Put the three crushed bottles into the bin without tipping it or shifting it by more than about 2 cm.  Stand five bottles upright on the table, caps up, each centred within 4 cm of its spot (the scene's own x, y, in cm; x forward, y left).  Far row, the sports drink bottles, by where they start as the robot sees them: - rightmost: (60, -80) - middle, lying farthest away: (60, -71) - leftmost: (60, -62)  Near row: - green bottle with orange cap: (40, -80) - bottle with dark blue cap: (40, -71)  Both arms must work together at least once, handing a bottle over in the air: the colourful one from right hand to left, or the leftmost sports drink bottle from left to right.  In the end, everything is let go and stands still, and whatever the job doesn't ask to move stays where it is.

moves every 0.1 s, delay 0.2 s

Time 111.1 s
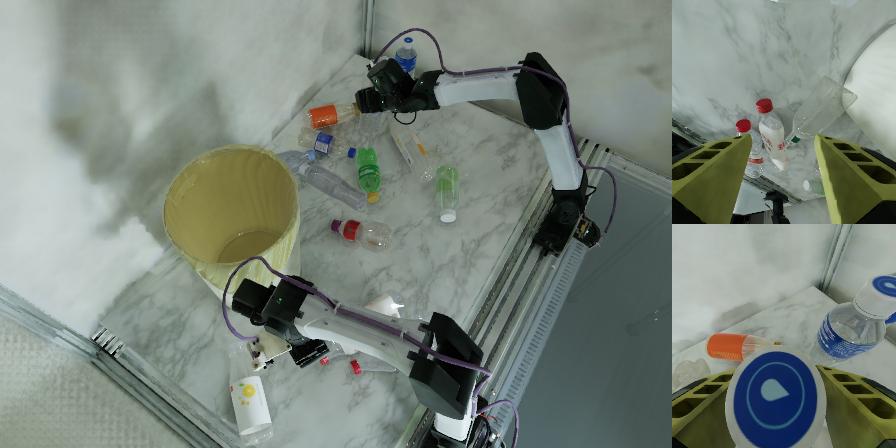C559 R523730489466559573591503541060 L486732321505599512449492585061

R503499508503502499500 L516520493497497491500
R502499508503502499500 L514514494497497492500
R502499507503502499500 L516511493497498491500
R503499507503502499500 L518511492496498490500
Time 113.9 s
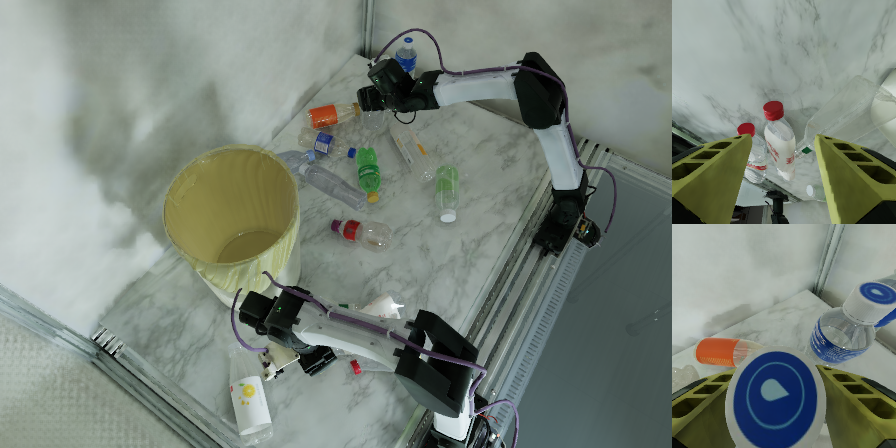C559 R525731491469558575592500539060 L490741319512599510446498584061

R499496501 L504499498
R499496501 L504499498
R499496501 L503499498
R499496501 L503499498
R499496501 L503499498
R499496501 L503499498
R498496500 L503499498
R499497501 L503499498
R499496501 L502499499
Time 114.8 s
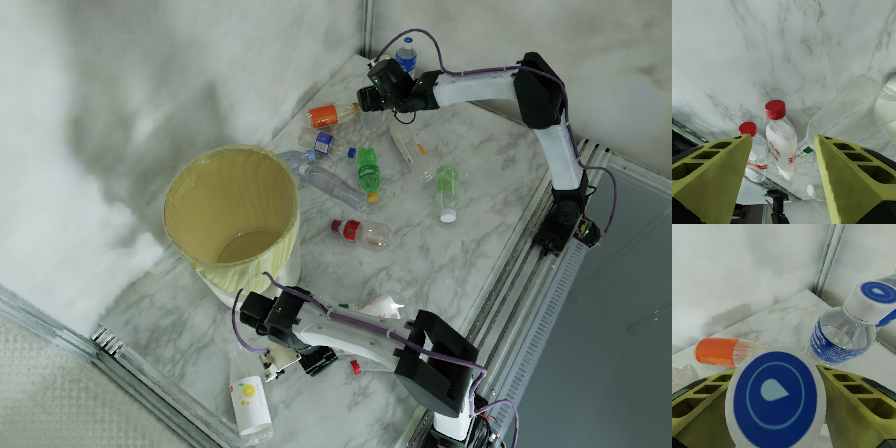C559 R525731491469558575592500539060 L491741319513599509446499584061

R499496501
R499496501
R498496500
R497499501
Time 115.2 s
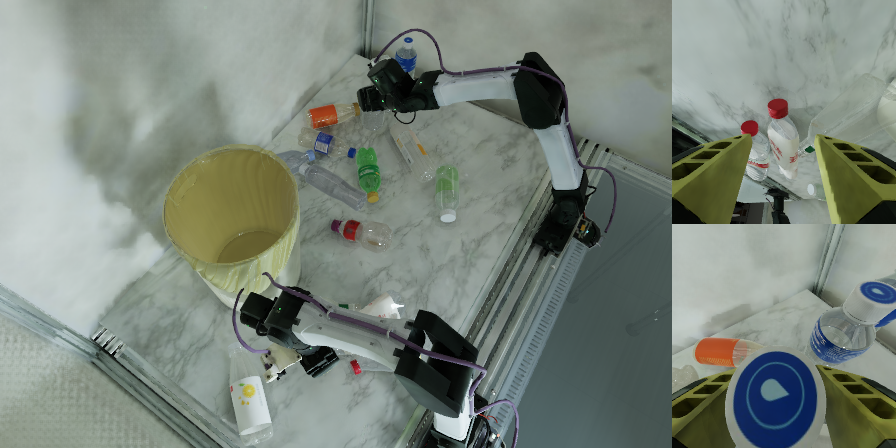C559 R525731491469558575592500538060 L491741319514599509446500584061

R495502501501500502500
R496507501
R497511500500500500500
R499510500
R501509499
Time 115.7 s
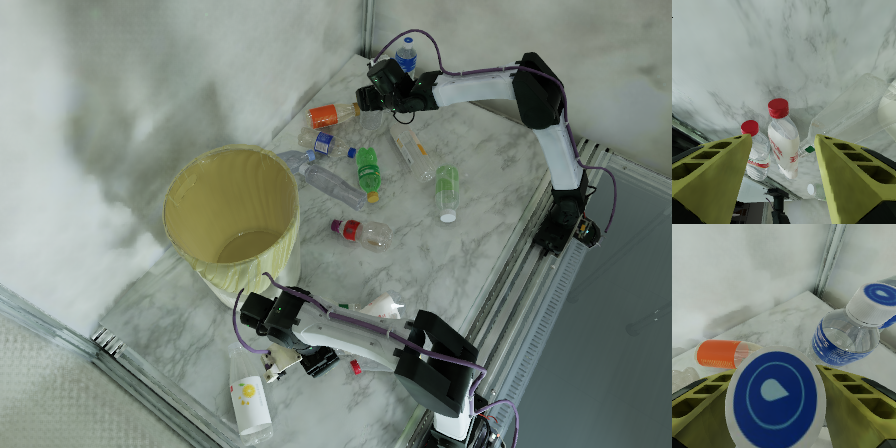C559 R524731492468557576592501538060 L492741319514599509446500584061

R502508498
R503508498
R503509498500500499531
R504509498499500498531
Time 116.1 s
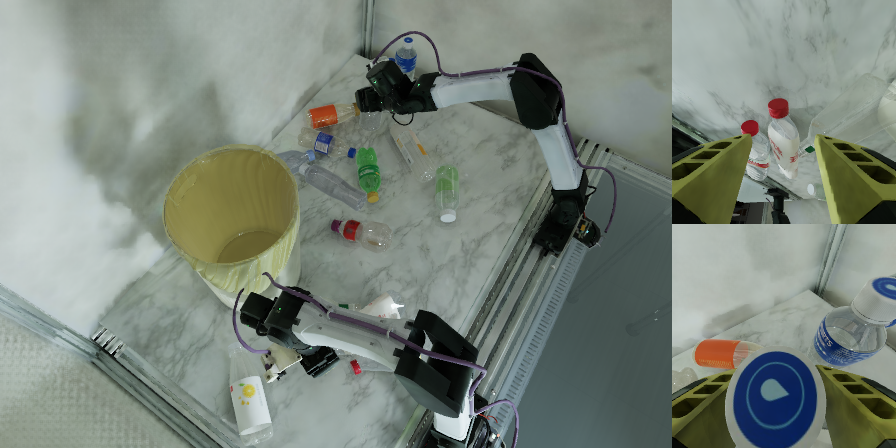C559 R523732492468557576592502538060 L492741319514599509446500584061

R504511497499500498518
R505511497
R505512497499500497500
R505512497498500497500
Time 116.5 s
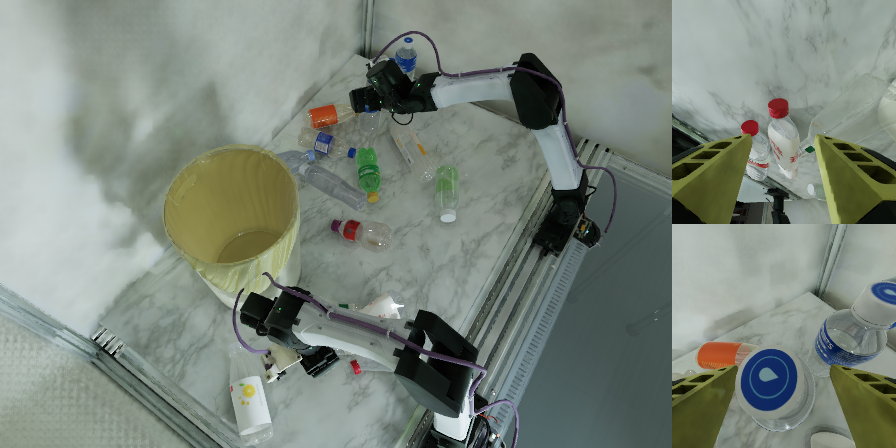C559 R523731492467556576592502538090 L492741319514599509446500584061

R508498488498500497500
R510485479498499498500
R514475469498499497500
R520465463498499497500
R518461458498494495500
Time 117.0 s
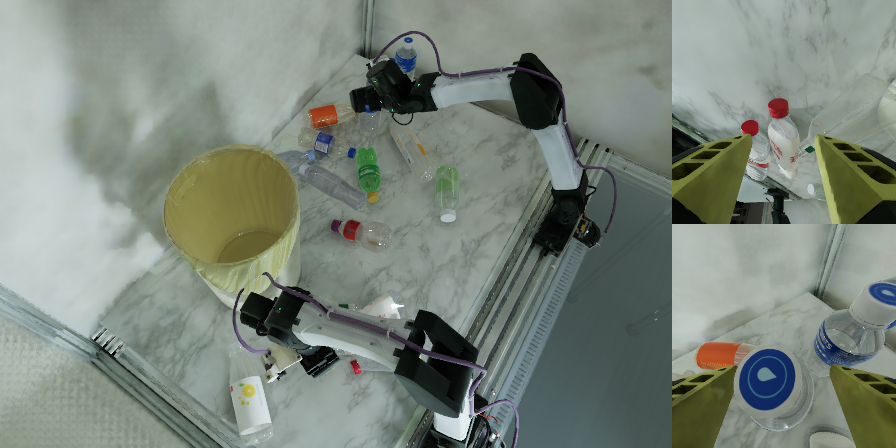C559 R524731491468556576592501538090 L492741319514599509446500584061

R518466458498491491500
R514480460498483484500
R509492459497476478500
R505495459499469473500
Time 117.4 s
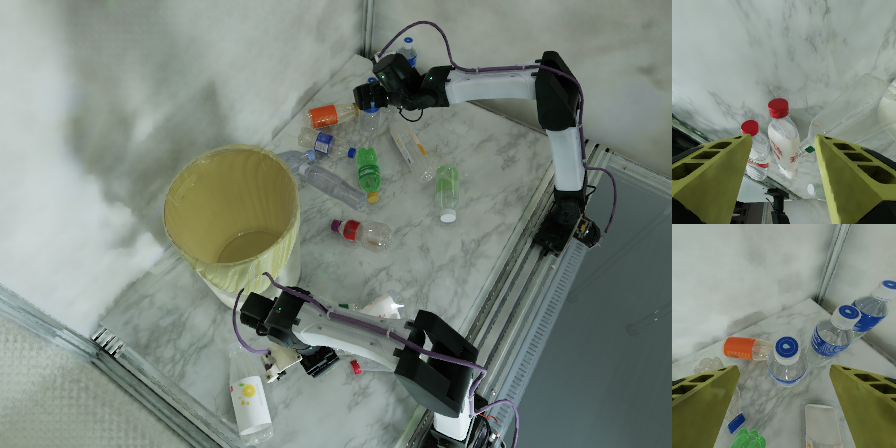C559 R526717481464556575590498544090 L492741319514599509446500584061

R502492457500465471500
R502488457502462471500
R501484457502460472500
R503487457503459472496
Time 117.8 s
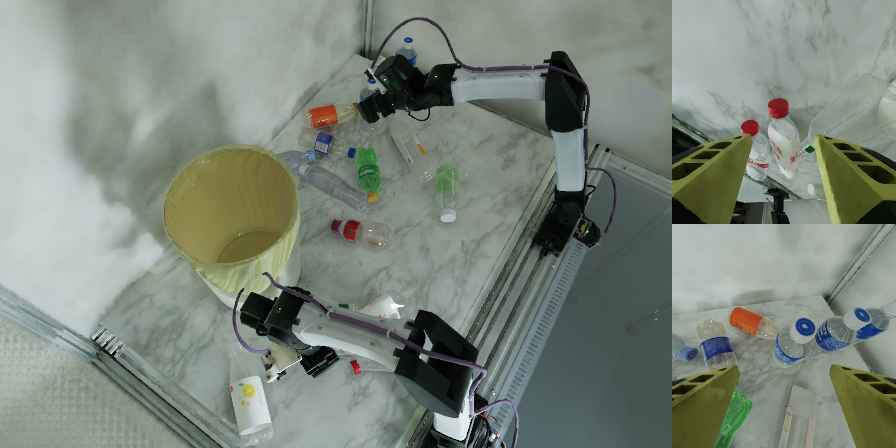C559 R525719473461565565570475567090 L492741319514599509446500584061

R504492457502458471500
R504501457502457470500
R504507457501457470500
R504511458501456470500
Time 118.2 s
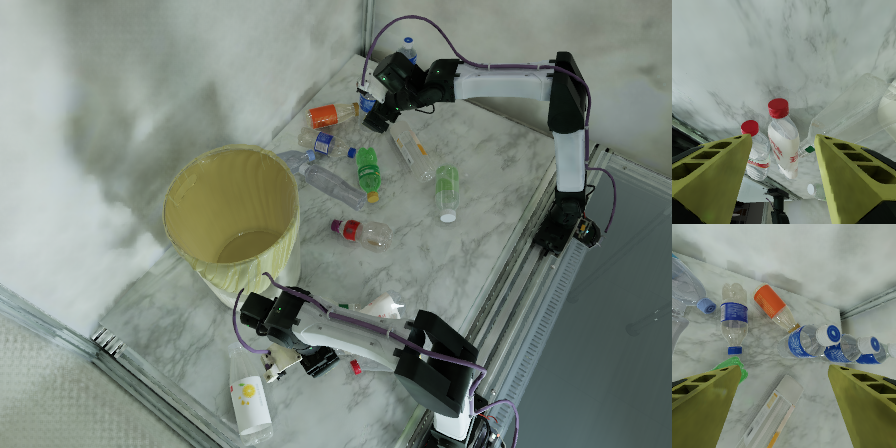C559 R524718465458573554533457584087 L492741319514599509446500584061

R505516458501456470500
R506519458500456470500
R508521458500455470500
R509519458500455471495
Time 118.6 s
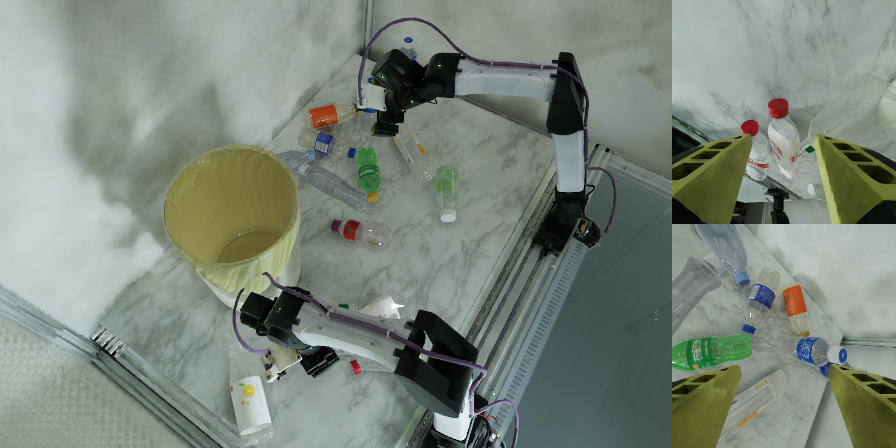C559 R523718457458580543489448585087 L492741319514599509446500584061

R511517458500454471495
R512516458500454472500
R514517458499454472500
R517517460499454472500
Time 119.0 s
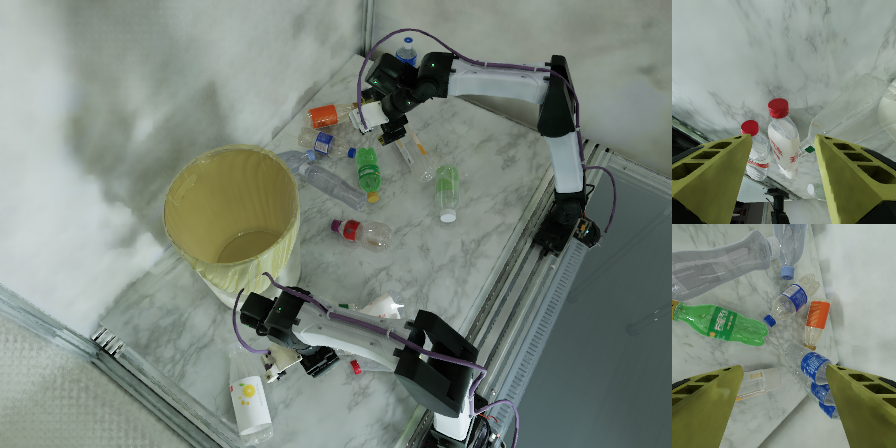C559 R522719450463587533446451568082 L492741319514599509446500584061

R519517461500454472500
R520517462500455473500
R521517463500455473500
R519516466500459475500
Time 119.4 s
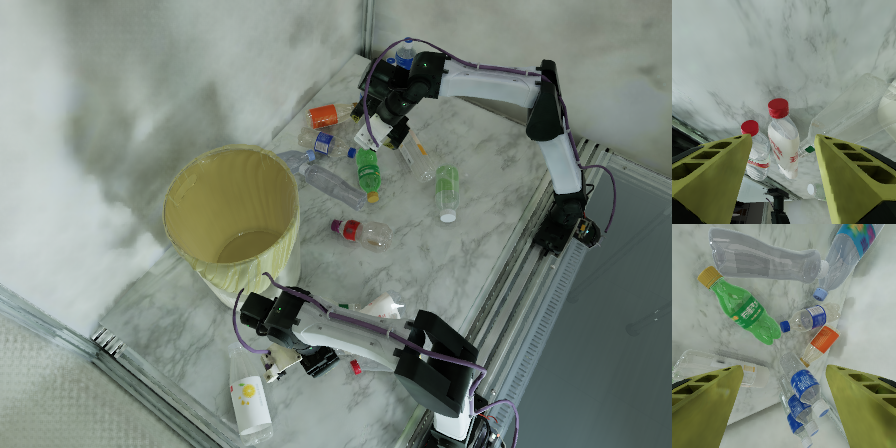C559 R523721444470592525415462536082 L492741319514599509446500584061

R518517470499462477500
R516517475498469481500
R514518479498475485500
R511530482496483487500
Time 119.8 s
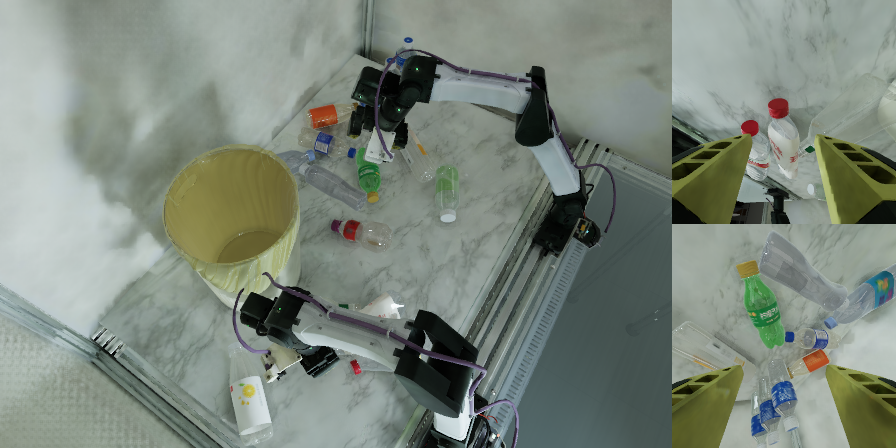C559 R522723440476594522403475501082 L492741319514599509446500584061

R509543483495488489500
R510548483494492489500
R508544484494495491500
R505527485494496494500
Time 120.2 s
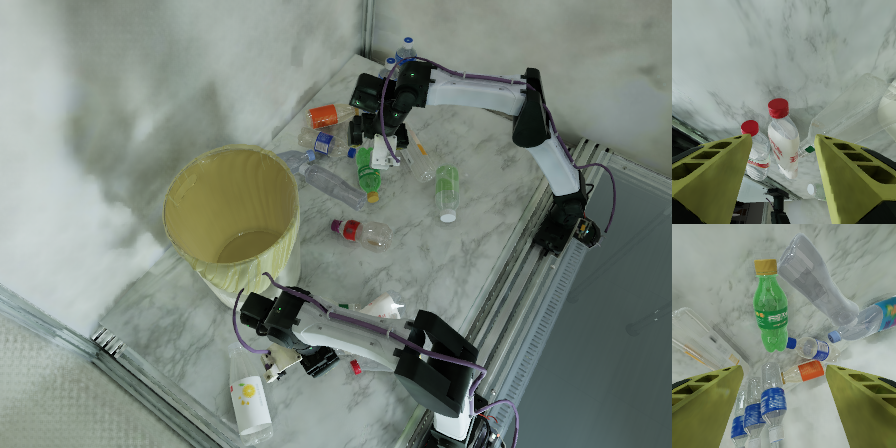C559 R524731439481596521402482489082 L492741319514599509446500584061

R506516484494497496500
R508513485494498495500
R511513487494498494500
R512513486494498494500
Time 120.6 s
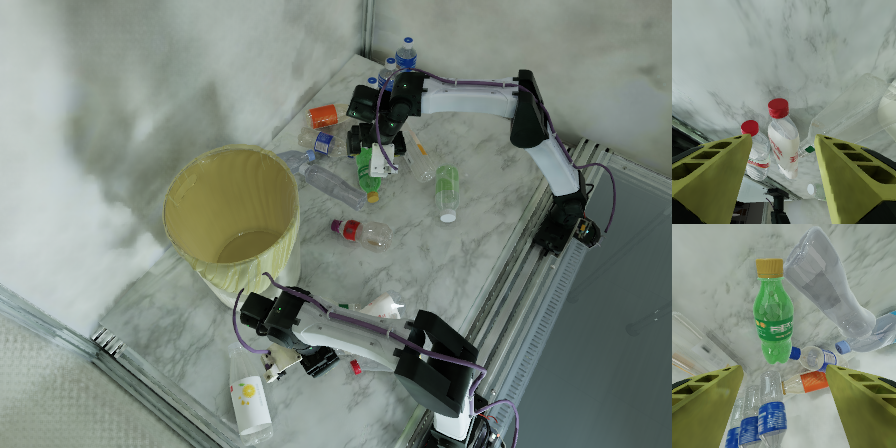C559 R522734440480596521402482488082 L492741319514599509446500584061

R512513486494498494500
R512513486494498493500
R513512486494498493500
R513512486494498493500
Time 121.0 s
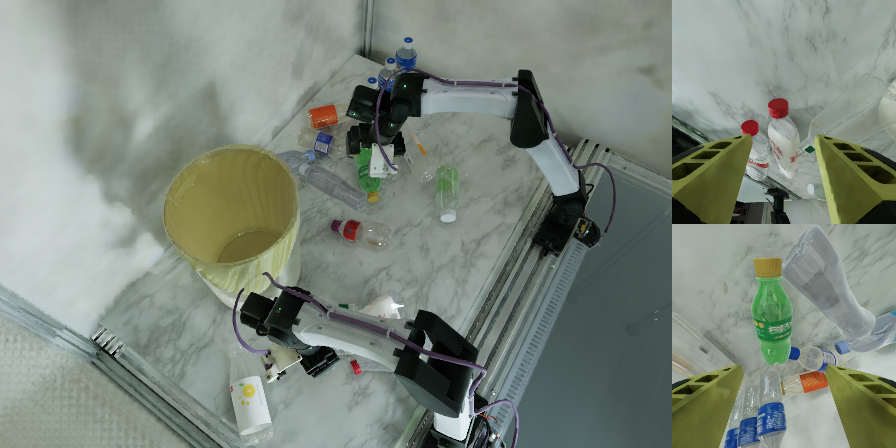C559 R522735440480596521402482488082 L492741319514599509446500584061

R512512486494498493500
R513512486494498493500
R513512486494498493500
R512512486494499493500
R513512486494499493500
R513512486494499493500
R512512486494498493500
R512512486494498493500
R500500500500500500500
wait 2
R503502494
R505503493498499497500
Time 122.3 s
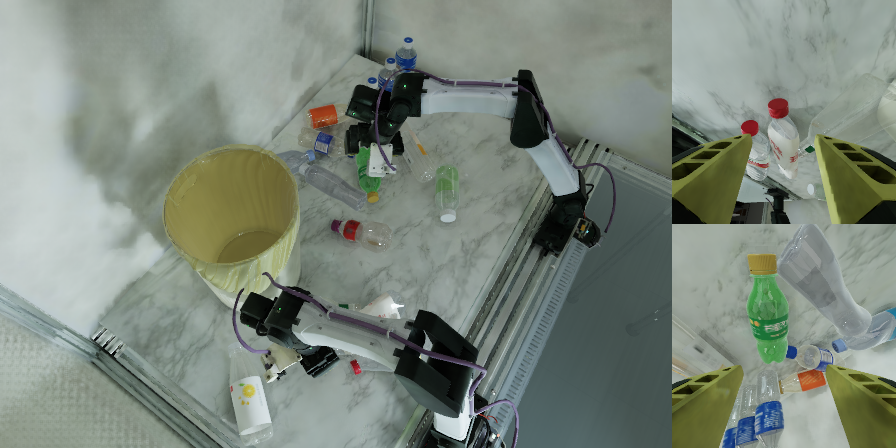C559 R520734440477595523403479488082 L491741319514599509446500584061

R506503494498499497500
R506503494498499497500
R506503494498499497500
R506503494498499497500
R506503494498499497500
R506503495498499497500
R506503496498500497500
R506503497498500497500
R505502497498500498500
R505502497
R505502497
R505502497
R505502497
R505502497498500497500
R505502497498500497500
R505502497
R505503497498500497500
R506504497498500497500
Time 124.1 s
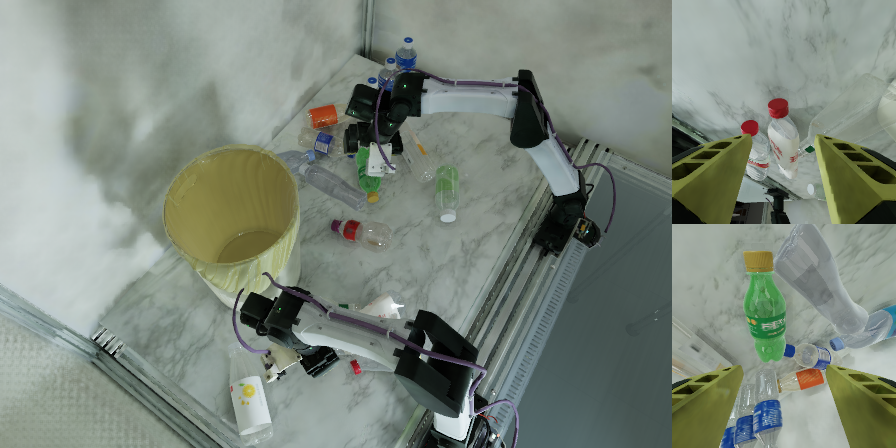C559 R520734440476594523403479488082 L491741319514599509446500584061

R506504497498500497500
R504503497499500498500
R501501499500500499500
R500500500
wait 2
R503503498
R503504498
R503504498
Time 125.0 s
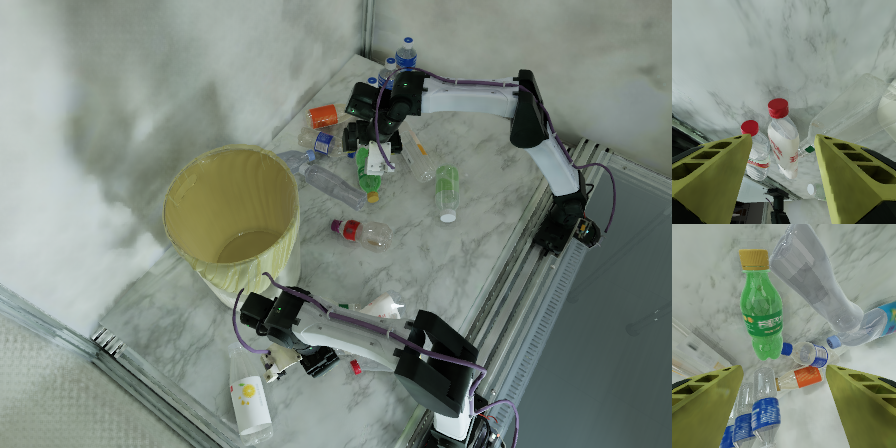C559 R519733440475594523403478488082 L491741319514599509446500584061

R503503499
R503503499
R503503499
R503503498
R503503498
R503503498
R503503499
R503503499
R503503499
R512509491496501495500 L497505500502497502500
R522515484492502491500 L495510500503494504500
R523516485492502490500 L498525498503491504500
R521516486493502491500 L503538495502490502500
R516511488494502494500 L504544496501492501500
R513509489495502495500 L502545500501495500500
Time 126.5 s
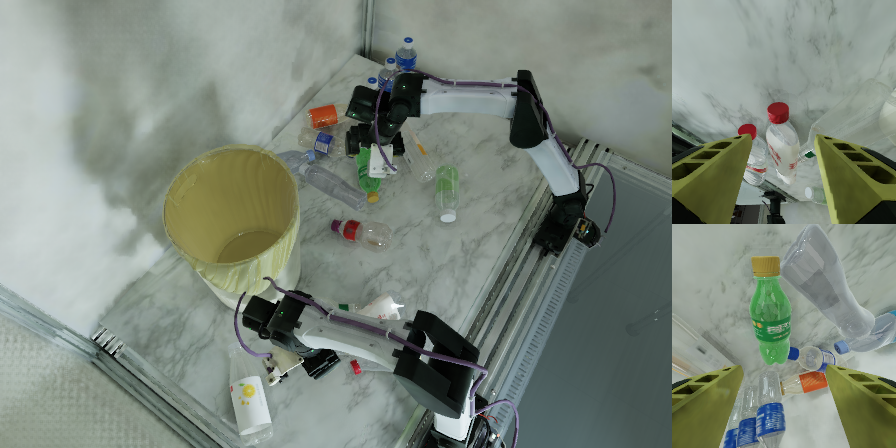C559 R522735439480596521402482488082 L493746318514599509442500581061

R511507490495502496500 L498533503501497501500
R510505491496501496500 L497525503
R509505491496501497500 L498516503
R509505491496501497500 L500513502
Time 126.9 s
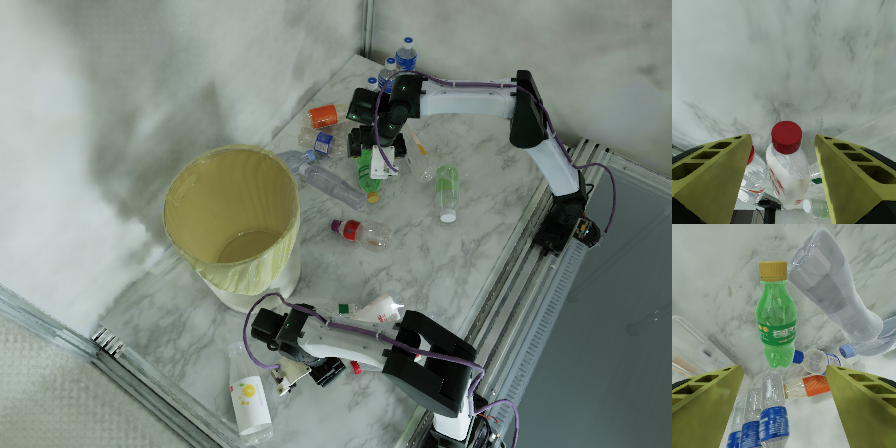C559 R523736439482596520402484489082 L494755317513599510439500579061

R509505491496501497500 L503513500
R509505491496501497500 L503512500
R509505491496501497500 L504512499
R508503492496501497500 L504513499
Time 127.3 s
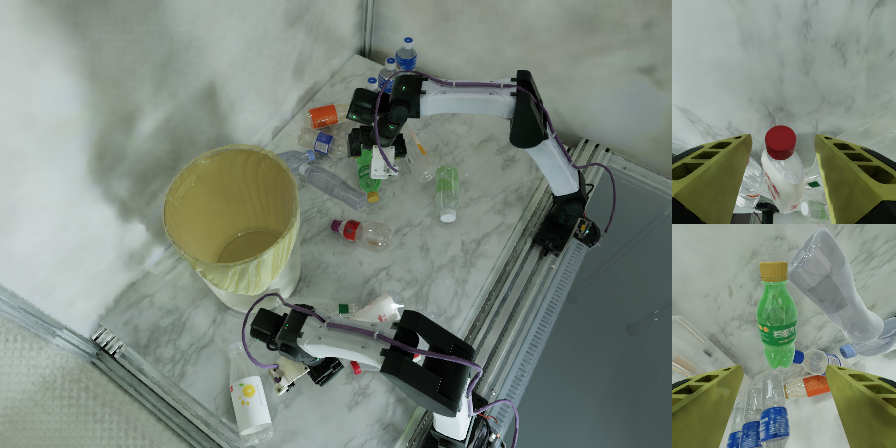C559 R523737439482596520402484489082 L493755318511599511439499579061

R505500494497501498500 L504513499
R503498496 L504512500
R502497498 L504512499
R501497498 L504513499
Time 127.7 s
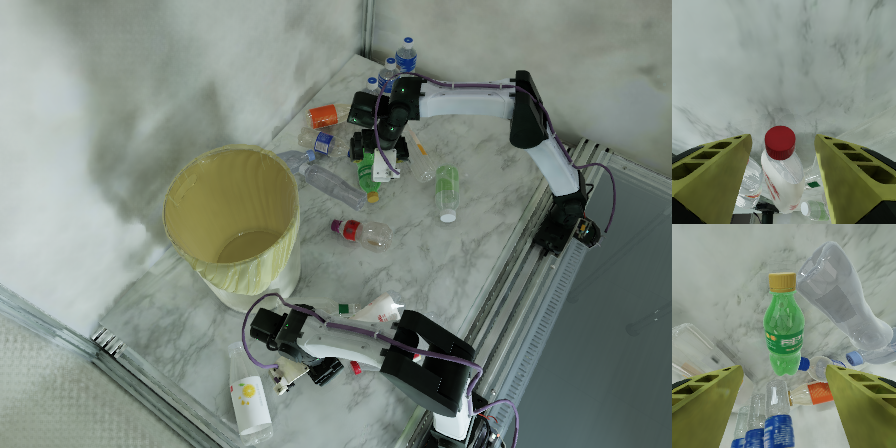C559 R525738437485597517401487490082 L493755318511599511439498579061

R500497499 L504512499
R500497499 L505512500
R500497499 L505513500
R500497499 L504512499
R500497499 L504512499
R500497499 L504512499
R500497499 L504512499
R500497499 L504512499
R490487500501500509500 L505512499
R481478501502500516500 L505511500
R480484502502500520500 L503508500
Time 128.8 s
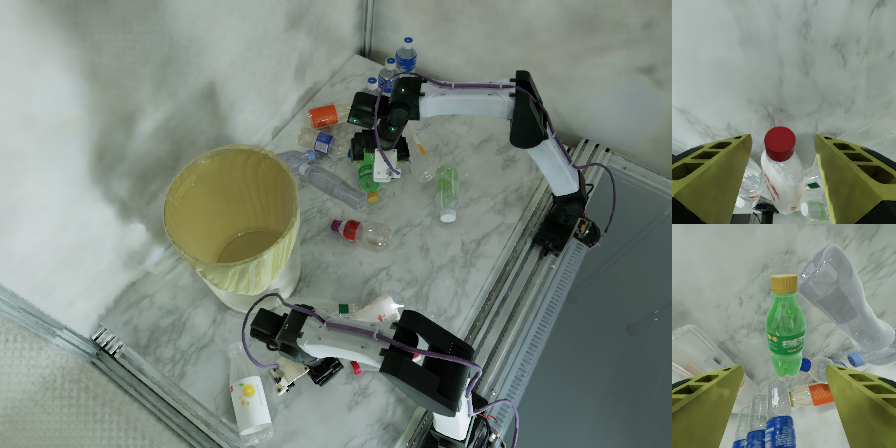C559 R526739437486598517401487491082 L493756318512599510438499579061

R478487503502500524500 L501505501
R480500502502499522500 L501504500
R479511502501499520500 L502504500
R477505504502500517500 L502504500
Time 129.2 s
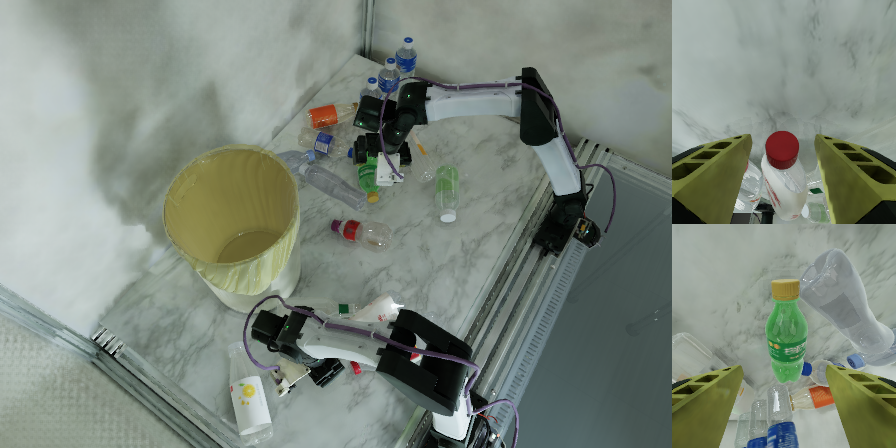C559 R527742436478596516403480490082 L493757318512599510438499579061

R478504505502500513500 L502504500
R477500506502500511500 L502504500
R482506505501500508500 L502504500
R488513504500500504500 L502504500
